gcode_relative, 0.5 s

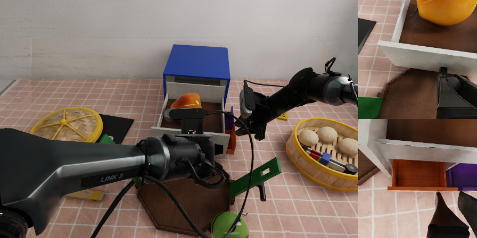R 476 -157 56, 20 52 -83, 98 -14 15, 27. L 371 1 90, 68 0 -73, 1 -100 0, 17. Camera 15 33 510, 74 -1 -67, -1 -100 1

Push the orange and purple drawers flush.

T1 G91 G1 X1.0 Y14.5 Z0.2 A0.5 B0.0 C0.4 S27.1
T2 G91 G1 X1.8 Y0.0 Z1.9 A0.1 B-0.6 C-0.7 S8.0
